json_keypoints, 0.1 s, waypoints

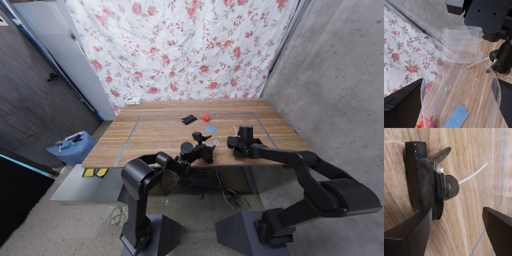R 428 -271 68, 75 -23 -62, 59 -19 78, 45. L 377 -79 128, 61 -80 0, -49 -38 -79, 55. Camera 8 37 621, 70 -1 -72, -3 -100 -2
{"right": {"points": [338.1, -243.5, 142.7, 408.8, -265.0, 42.7, 447.1, -277.5, 93.5]}, "left": {"points": [304.7, 16.9, 128.0, 359.1, -92.7, 98.7, 395.9, -64.5, 157.5]}}

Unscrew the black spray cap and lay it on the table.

{"right": {"points": [340.5, -245.0, 155.6, 405.9, -270.6, 52.9, 449.0, -274.4, 102.2]}, "left": {"points": [303.8, 16.4, 126.8, 373.4, -81.5, 110.2, 380.2, -76.2, 144.1]}}
